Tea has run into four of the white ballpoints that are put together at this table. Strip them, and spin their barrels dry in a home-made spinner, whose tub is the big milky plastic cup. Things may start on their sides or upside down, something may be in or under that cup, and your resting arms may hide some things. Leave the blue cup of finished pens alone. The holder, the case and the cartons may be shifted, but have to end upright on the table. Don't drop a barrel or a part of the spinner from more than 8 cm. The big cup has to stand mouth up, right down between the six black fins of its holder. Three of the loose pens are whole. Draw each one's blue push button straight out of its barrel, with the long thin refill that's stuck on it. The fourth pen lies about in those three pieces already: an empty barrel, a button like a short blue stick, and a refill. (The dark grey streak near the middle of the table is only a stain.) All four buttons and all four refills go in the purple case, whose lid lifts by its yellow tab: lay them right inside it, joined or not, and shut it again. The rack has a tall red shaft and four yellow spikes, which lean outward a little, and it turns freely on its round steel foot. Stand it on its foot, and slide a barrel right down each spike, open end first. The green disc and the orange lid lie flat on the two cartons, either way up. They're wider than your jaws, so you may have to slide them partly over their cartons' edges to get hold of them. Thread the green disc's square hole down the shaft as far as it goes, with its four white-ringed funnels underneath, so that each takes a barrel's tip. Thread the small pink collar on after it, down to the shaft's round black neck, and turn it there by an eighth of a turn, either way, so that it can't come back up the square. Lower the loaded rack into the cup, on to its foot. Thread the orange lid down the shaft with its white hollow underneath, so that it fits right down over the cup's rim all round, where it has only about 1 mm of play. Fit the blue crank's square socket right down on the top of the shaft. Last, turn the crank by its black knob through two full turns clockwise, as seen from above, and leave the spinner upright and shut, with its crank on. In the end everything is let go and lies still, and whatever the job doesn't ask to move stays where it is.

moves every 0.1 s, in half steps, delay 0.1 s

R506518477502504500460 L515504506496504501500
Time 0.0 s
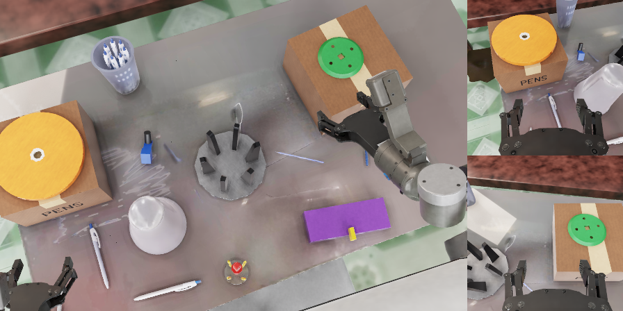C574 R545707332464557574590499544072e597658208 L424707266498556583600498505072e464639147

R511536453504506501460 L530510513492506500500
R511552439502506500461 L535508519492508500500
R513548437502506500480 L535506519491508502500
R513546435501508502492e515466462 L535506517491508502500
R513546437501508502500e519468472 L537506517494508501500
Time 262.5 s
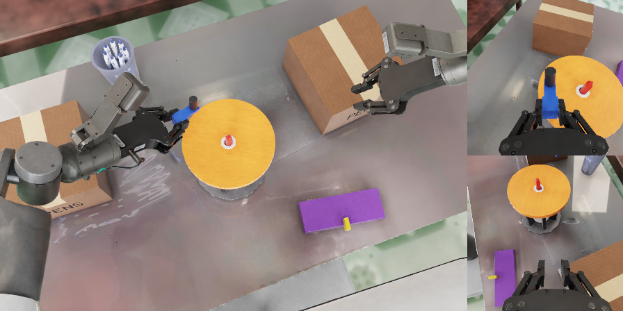C574 R549694329429570497495500600022e638612274 L478708327570552550563490423019e427659215

L557474487513526491490
L543480492510520494490
L536488494509516496490
L542490489510518494490
L546490488510518494490
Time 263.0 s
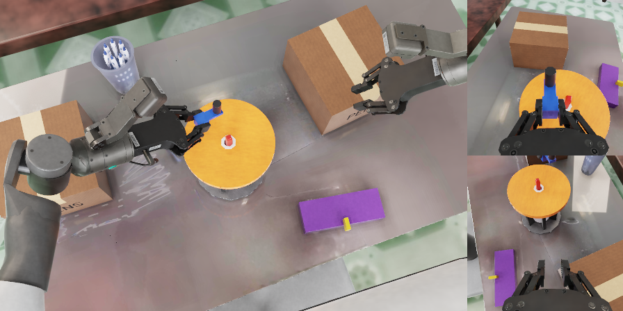C574 R549694329429570497495500600022e638612274 L489703324580544541548494413019e428659219

L528494494507512498490
L521502497504510499490
L519508496504508499490
L519510496505508497490
L515508495505506497490
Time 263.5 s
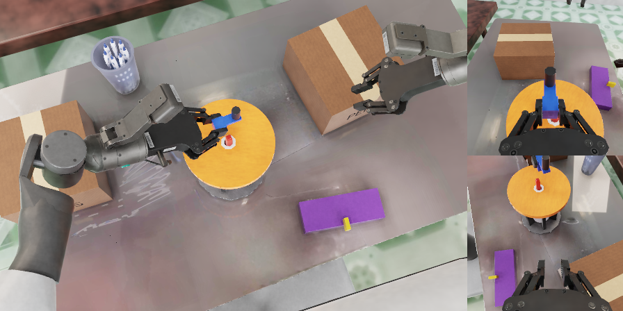C574 R549694329429570497495500600022e638612274 L496704322585540535539497408019e430659222

L511506498502504499490
L511506496502504500490
L511506496502506500490
L513504499502506499490
L510504500
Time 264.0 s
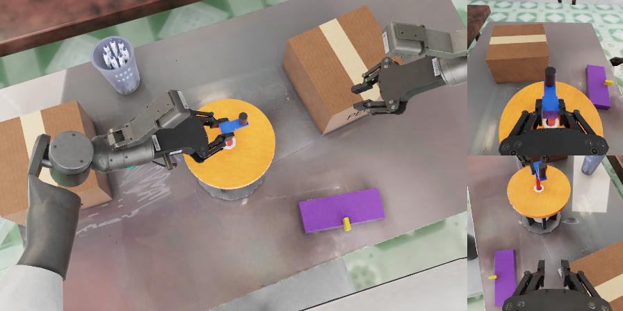C574 R549694329429570497495500600022e638612274 L499706321587539531534499406019e431660223

L506502499
Le493496502
Le493496502
hold
hold
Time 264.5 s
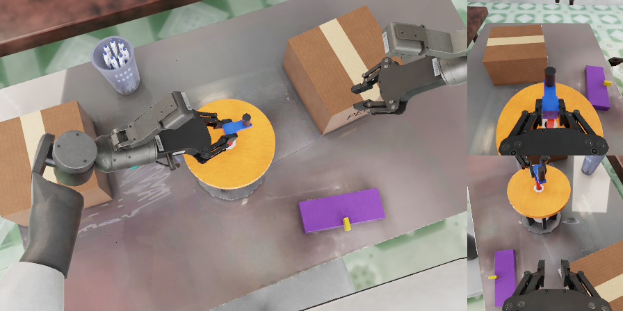C574 R549694329429570497495500600022e638612274 L500706321587538531533499406019e431660224

hold
L498502500502498499490
L499506498502496499490
L499512494
L499512496499496498490
L499508498
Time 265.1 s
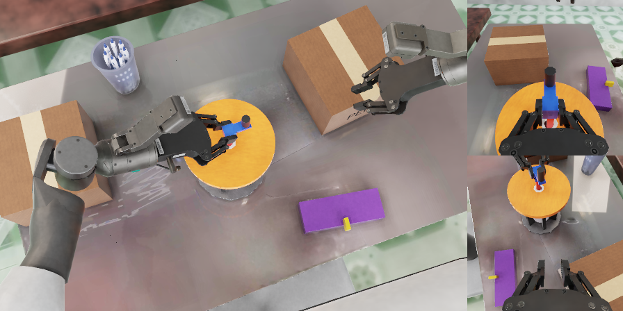C574 R549694329429570497495500600022e638612274 L499708321587537533535500406019e431660223

L500510498
L502510500
L502510500
L502506500
hold
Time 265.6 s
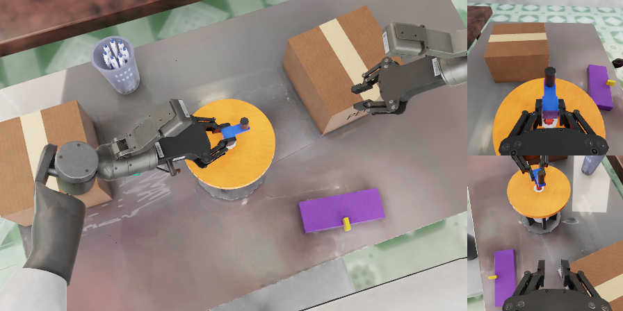C574 R549694329429570497495500600022e638612274 L499710321587537534536499407019e432660223

hold
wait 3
L502506500
L500512500
L500514500
L500510500
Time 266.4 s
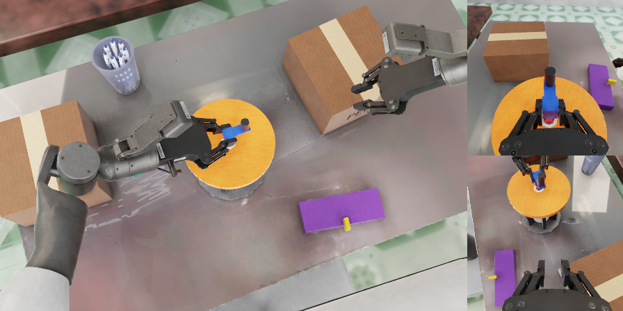C574 R549694329429570497495500600022e638612274 L499711321587537534536499407019e433661223

L500510500
L500512500
L500510498
L500504498
hold
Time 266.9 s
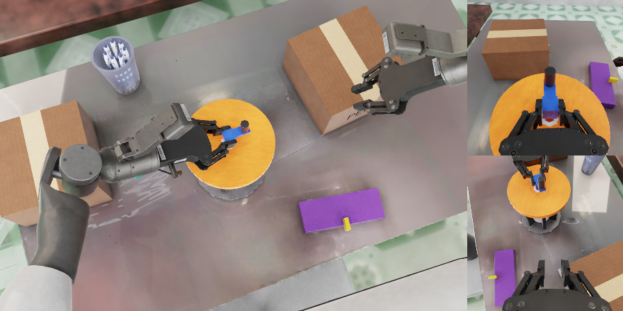C574 R549694329429570497495500600022e638612274 L499714321587537534536499407019e434661224

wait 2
R472504497501494494507 L500502500500500500514
R442510494500488490507 L500502500500500500513
R440500494501488496505 L500502500500500502511
R450500496501490496500 L476488490
R451506497502490492500 L449474480
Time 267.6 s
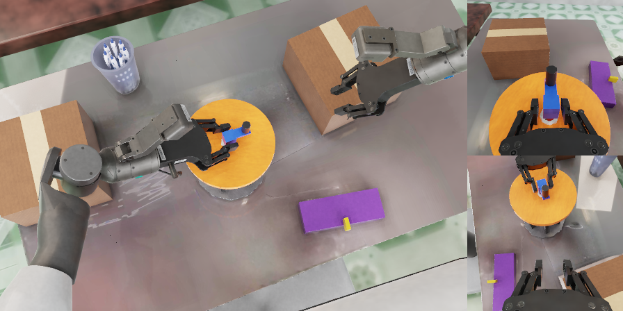C574 R541695328433574493489500599029e634617279 L499714320587537533536500407031e433661223

R440504494502490492500 L433472478
R442502494502490490500 L433476478
R440502492502488492500 L431478477500502498500
R440502492502488492500 L429482477
R444504493502490490500 L427484478e457470482
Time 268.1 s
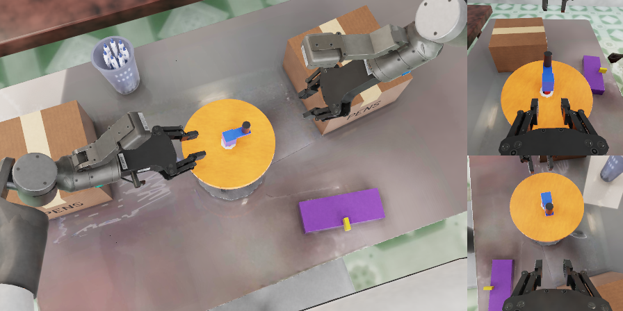C574 R527697327440579488480500598029e626623286 L484708314587536532535499406031e425657218

R444502493502490490500 L427484477e455466481
R448502492502490492500 L434488476
R466500496501494494500e472518516 L458490486
R474500496501496494500e475516510 L465490490
R472500497503496497500 L466490488
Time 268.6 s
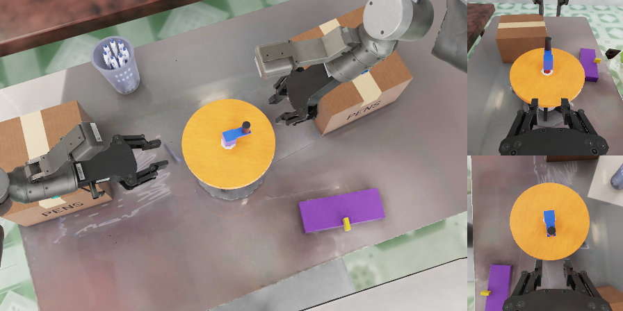C574 R516698325447584485473500596029e617627293 L470704310587536532535499406031e417651214

R470500495503496497500 L464492487e471472491
R478500497 L472492489e473472493
R482500498501496496500 L476496490
R488502499 L483496494
R488500499 L486496497
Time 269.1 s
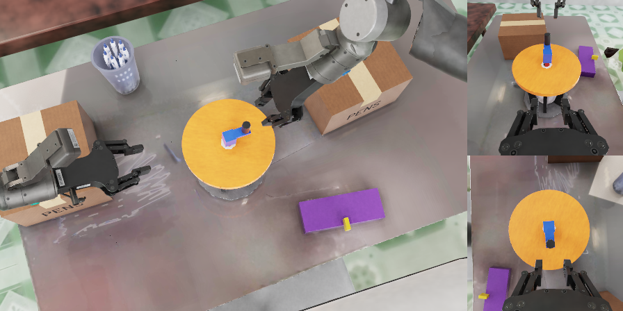C574 R511698324450585485471500596029e612629296 L463703307587536532535499406031e413647212

R492500500 L486494497500498502500e484482498
R490500500500498498500 L486492497e480478497
R490502500 L487496495
R490500500500498498500 L488496497
R496500501 L492496498
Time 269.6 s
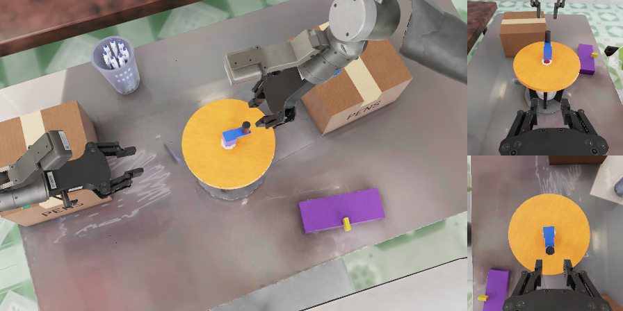C574 R508698323451586484470500595029e610629297 L460702306587537533536499407031e411644212

L496498499
hold
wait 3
R491516496
R485530492
R484534488
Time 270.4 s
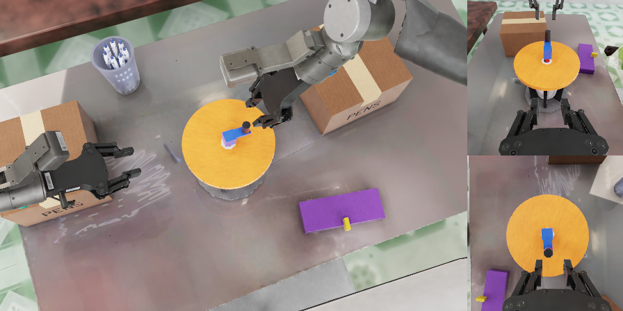C574 R507700324452586485469500595029e608630298 L460702306587537533536499407031e410644212

R488528491
R489522493
R493518494
R493516494
R493514494
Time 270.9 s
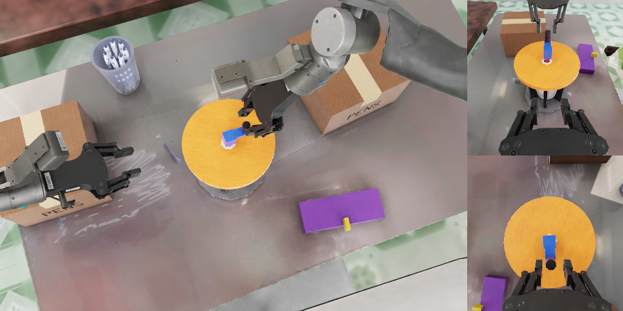C574 R504705322452586485469500595029e606633298 L460701306587537533536499407031e410644212

R493514494
R493516494
R497512495
R499506498
hold
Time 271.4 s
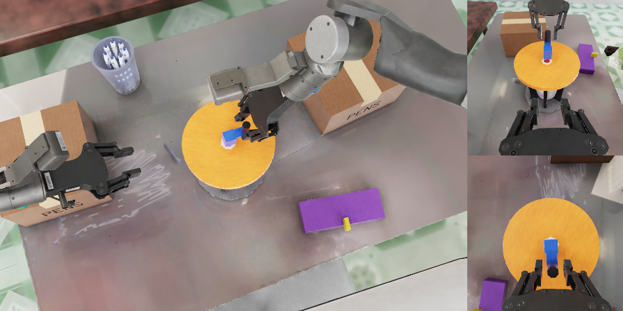C574 R503708321452586485469500595029e604634298 L460701306587537533536499407031e410644212

hold
hold
hold
R500500498500500500470
R500500498500500498470
R500500498500500498482
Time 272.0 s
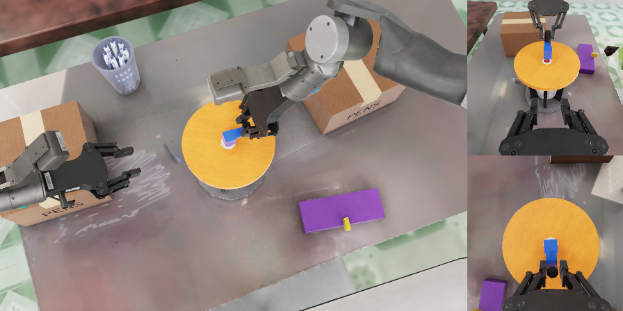C574 R503708321452586485469500595016e604634298 L460701306587537533536499407031e410644212

R500500500500500500487
R500500500500500500487
R500500500500500500487
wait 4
R504500493
R506500483
R505500472
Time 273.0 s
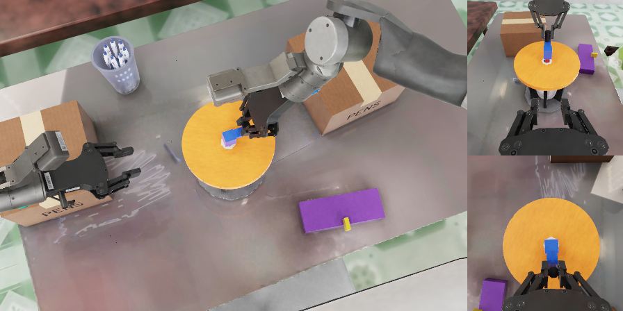C574 R503708320452587485469500595013e605634297 L460701306587537533536499407031e410644212

R498500465
R490500465
R484500465
R476500472
R471502475
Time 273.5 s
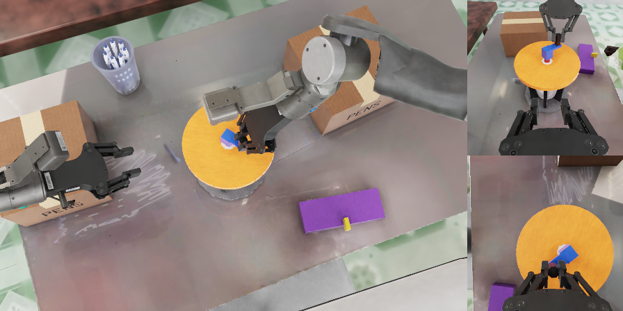C574 R502708314452587485469499595013e606635296 L460701306587537533536499407031e410644212

R469502484
R467502490
R468502503
R471504511
R475504519
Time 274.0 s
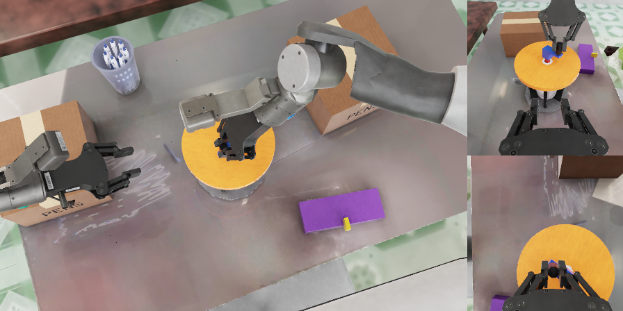C574 R492708311452586485469499595013e599638298 L460701306587537533536499407031e410644212

R478504522
R487504528
R493504531
R500506535
R506506534
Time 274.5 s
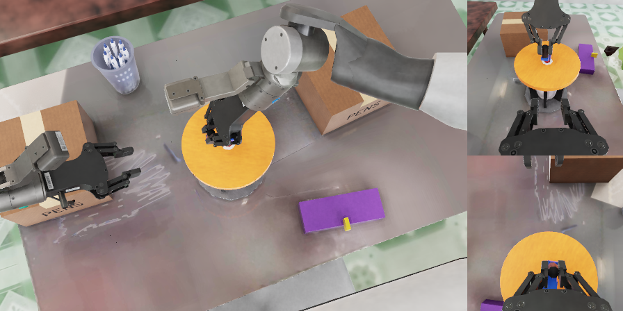C574 R488707318452586485469500595013e593637300 L460701306587537533536499407031e410644212

R517506533
R524506530
R531504526
R536504523
R538504513
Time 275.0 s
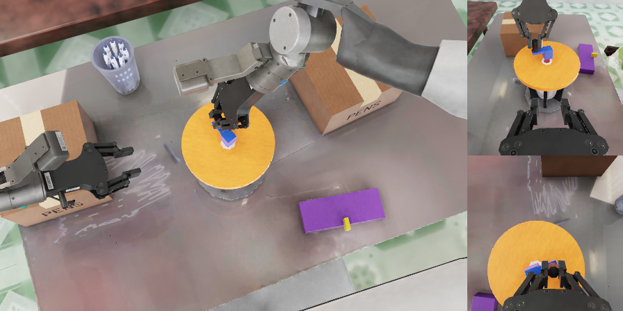C574 R491708324452586484469500595013e593636301 L460701306587537533536499407031e410644212

R539502507
R538502497
R536502488e533506481
R530502478e531508481
R525502473
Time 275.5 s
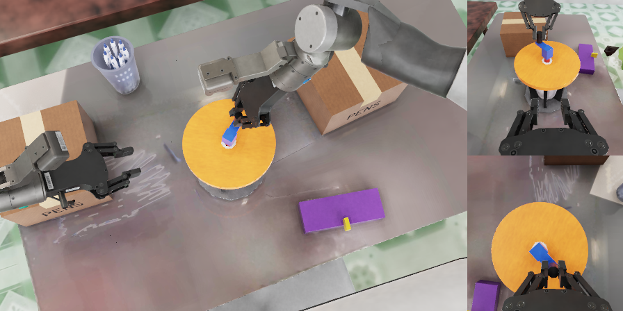C574 R500708324452587485469500595014e601635299 L460701306587537533536499407031e410644212

R518500469
R512500466
R503500464
R496500464
R488500466
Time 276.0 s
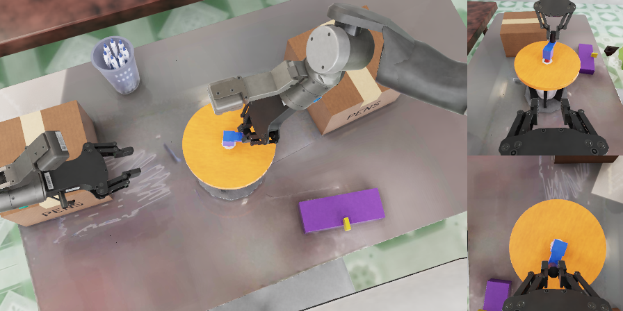C574 R503708317452587485469499595014e606636296 L460701306587537533536499407031e410644212

R481502469
R474502473
R470502478
R468502486
R468502495
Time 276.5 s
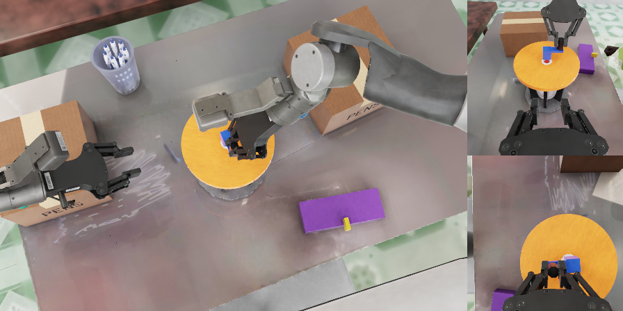C574 R497708311452586485469500595014e603638296 L460701306587537533536499407031e410644212

R471504508
R472504514
R476504521
R481504526
R489504530
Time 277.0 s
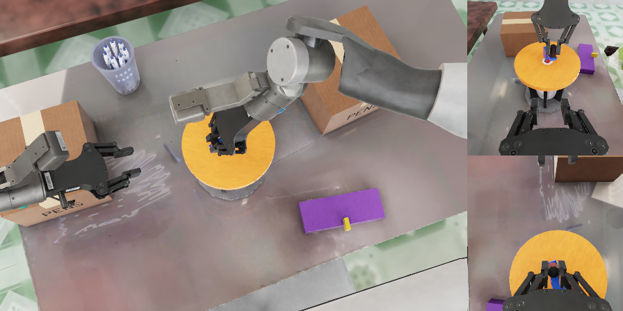C574 R489707314452586485469499595014e596639298 L460701306587537533536499407031e410644212

R495504532
R504504534
R512504536
R521504534
R524504530
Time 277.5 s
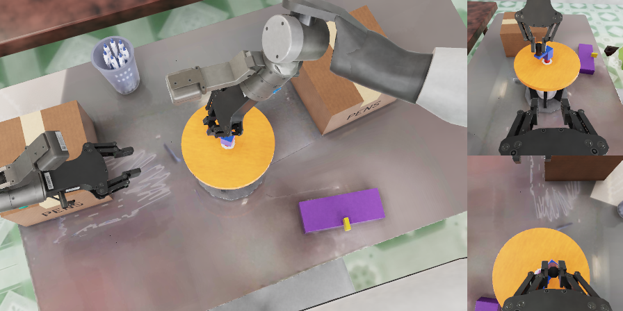C574 R489707322452586484469500595014e593637300 L460701306587537533536499407031e410644212

R531504524
R537504519
R539502509
R538502503e530504487
R535502492e531506483
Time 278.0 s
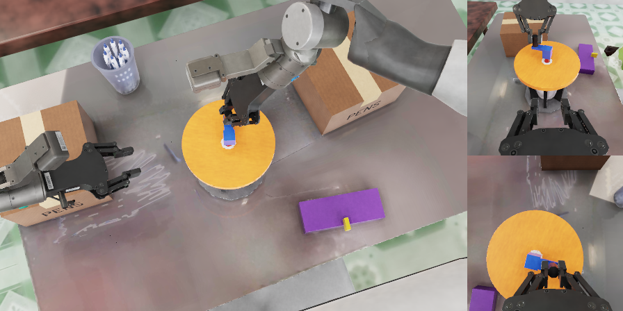C574 R495708326452587485469500595014e596636300 L460701306587537533536499407031e410644212

R532502485
R528502476
R523502475
R513500480
R506500483
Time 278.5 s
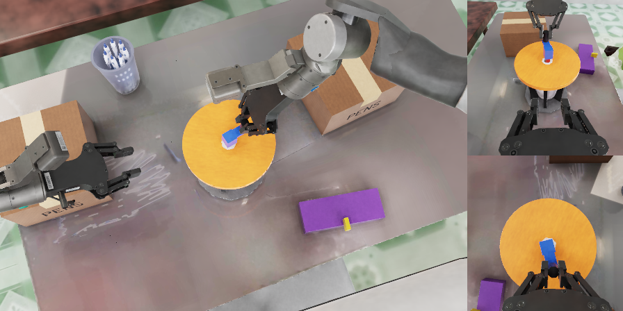C574 R503708321452587485469500595014e604636297 L460701306587537533536499407031e410644212

R504500482
R502500482
R502500484
R500500484
R498500483
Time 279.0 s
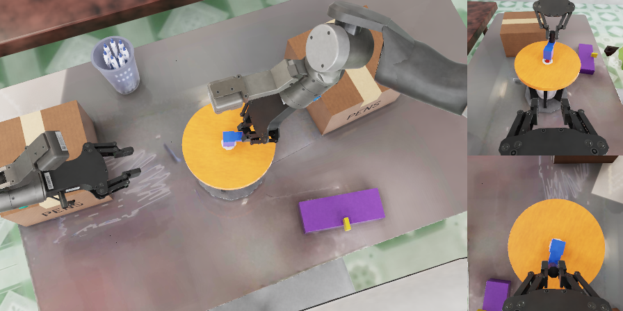C574 R503708318452587485469499595014e605636295 L460701306587537533536499407031e410644212

R497500485
R500502490
R501502496
hold
hold
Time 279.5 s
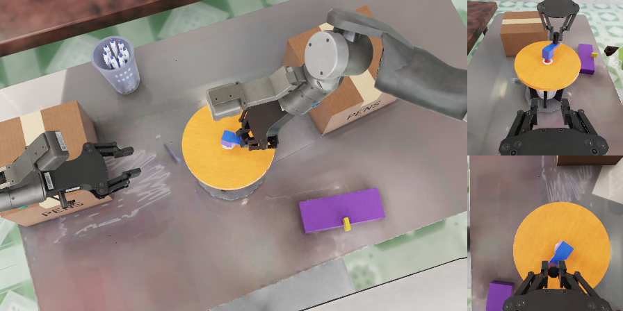C574 R503708316452587485469500595014e606637295 L460701306587537533536499407031e410644212

hold
R502502499500500500517
R502500499500500500517
R502500500500500500514
hold
hold
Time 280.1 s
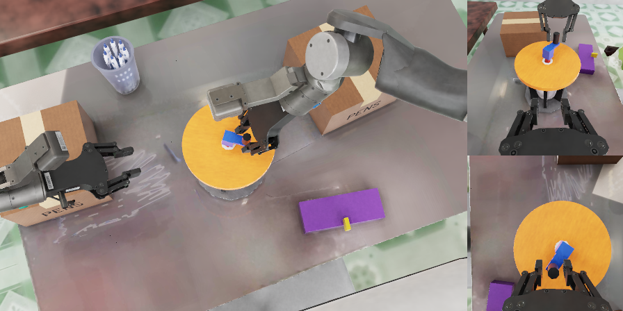C574 R503708315452587485469500595029e607636294 L460701306587537533536499407031e410644212

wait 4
R525464508
R552432516
R563432527
R562454525
R557468520
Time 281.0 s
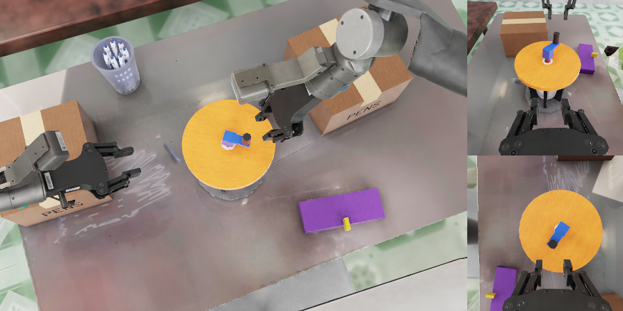C574 R513698318453587484469500595029e614631293 L460701306587537533536499407031e410644212

R534478514
R526482510
R529484509
R530484513
R522486509
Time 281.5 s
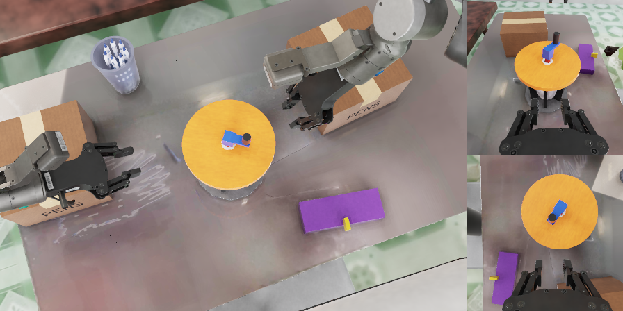C574 R523694322453587485469500595029e621626291 L460701306587537533536499407031e410644212

R517488506
R515490506
R511492505
R511492505
R511492505
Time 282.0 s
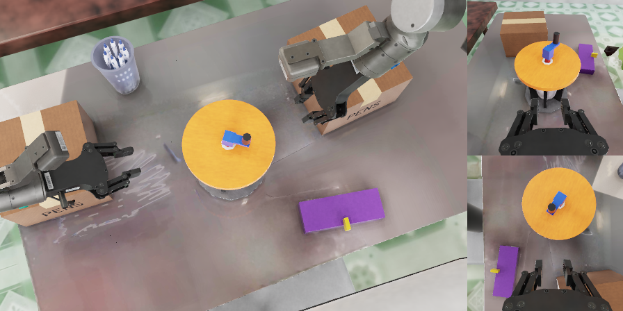C574 R527692323453587485469500595029e623623289 L460701306587537533536499407031e410644212

R511492507
R505494503
R501496502
Re501490502
Re501490502
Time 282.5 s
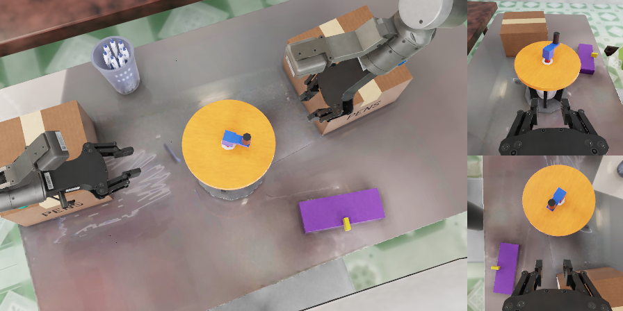C574 R529691324453587485469500595029e625623289 L460701306587537533536499407031e410644212

hold
hold
hold
hold
hold
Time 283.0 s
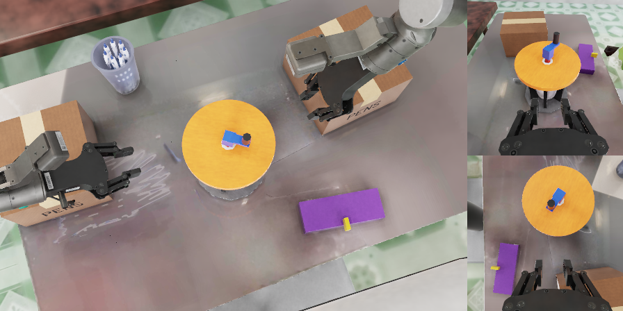C574 R529691324452587485469500595029e625621289 L460701306587537533536499407031e410644212

hold
hold
hold
hold
hold
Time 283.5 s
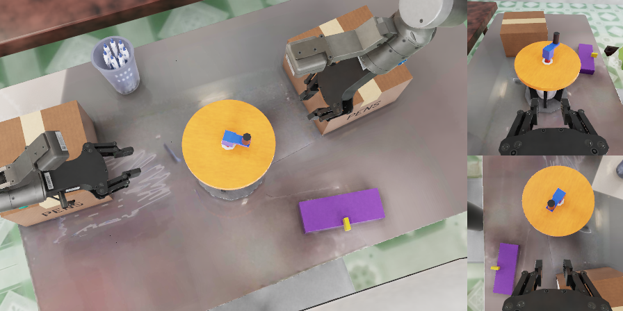C574 R529691324452587485469500595029e625621289 L460701306587537533536499407031e410644212

hold
hold
hold
hold
hold
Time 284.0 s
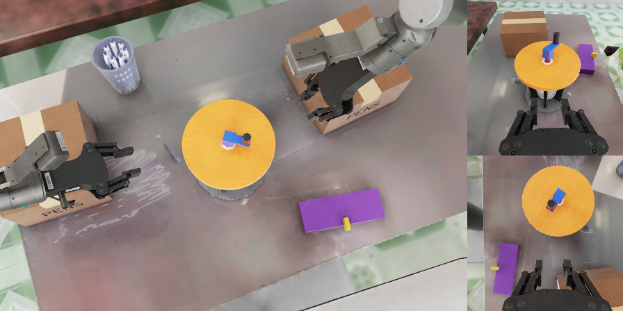C574 R529691324452587485469500595029e625621289 L460701306587537533536499407031e410644212

done
